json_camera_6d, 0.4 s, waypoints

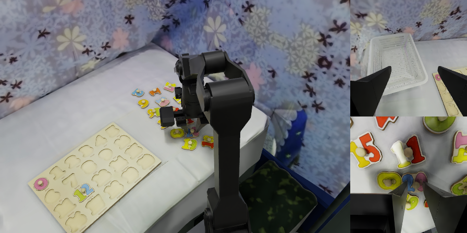R 52 41 877, 3 67 74, 99 -10 5, 26. L -474 105 471, -44 -3 90, 80 -47 37, 86. Camera 698, -3 -67 -74
{"right": {"position": [0.052, 0.041, 0.877], "rotation": [-0.111, -0.733, 0.671, 0.993, -0.101, 0.054], "gripper": 0.026}, "left": {"position": [-0.474, 0.105, 0.471], "rotation": [-0.408, -0.884, -0.228, 0.802, -0.466, 0.373], "gripper": 0.086}}

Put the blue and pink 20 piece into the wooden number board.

{"right": {"position": [0.052, 0.041, 0.876], "rotation": [-0.111, -0.736, 0.668, 0.993, -0.101, 0.055], "gripper": 0.000}, "left": {"position": [-0.474, 0.105, 0.471], "rotation": [-0.408, -0.884, -0.228, 0.802, -0.466, 0.373], "gripper": 0.086}}
